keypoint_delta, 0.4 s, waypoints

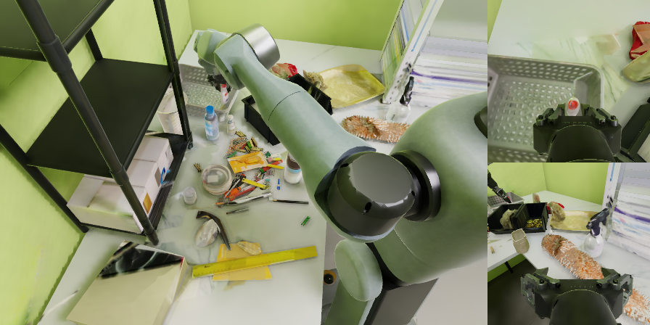R 596 747 675, -46 57 68, 84 4 53, 103. L -75 819 965, 7 91 40, 98 1 -19, 32. Camera 875, 0 80 60, 100 0 0

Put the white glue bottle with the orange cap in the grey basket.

L500499500520499496482499505
